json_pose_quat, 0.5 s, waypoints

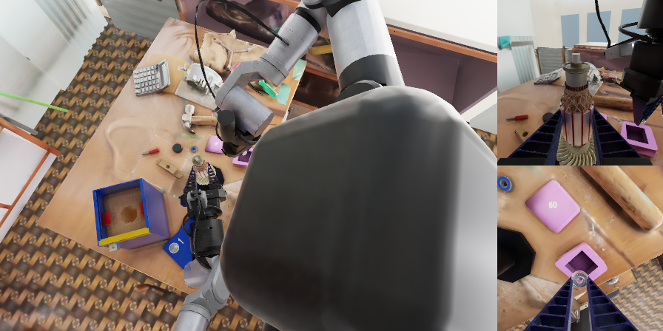R 238 -287 72, 9 -6 -99, -58 -82 0, 20. L 330 -184 137, 42 -91 0, -91 -42 1, 38. Camera 131 17 889, 9 -31 -95, -96 -29 0
{"right": {"position": [0.238, -0.287, 0.072], "rotation": [0.015, 0.952, -0.303, 0.051], "gripper": 0.020}, "left": {"position": [0.330, -0.184, 0.137], "rotation": [0.383, 0.597, -0.380, 0.593], "gripper": 0.038}}

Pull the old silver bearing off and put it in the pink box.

{"right": {"position": [0.235, -0.288, 0.057], "rotation": [0.016, 0.945, -0.322, 0.047], "gripper": 0.000}, "left": {"gripper": 0.000}}
